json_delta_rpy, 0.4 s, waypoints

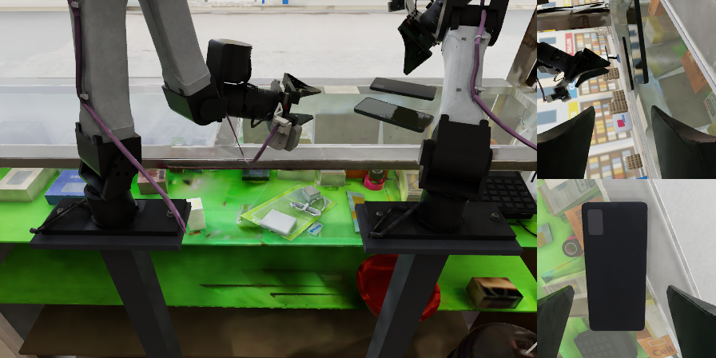R 512 -339 311, 23 52 -82, 90 -43 -1, 87. L 244 -71 327, 16 -96 -23, -9 22 -97, 53. Camera -415 -5 661, 78 3 -62, 3 -100 -1

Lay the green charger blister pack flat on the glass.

{"right": {"position": {"x": -32.5, "y": 9.2, "z": 34.3}, "rotation": {"roll": 0.9, "pitch": 0.6, "yaw": -1.7}}, "left": {"position": {"x": -53.6, "y": 7.4, "z": -13.2}, "rotation": {"roll": 3.8, "pitch": 2.9, "yaw": 17.0}, "grip": 0.61}}
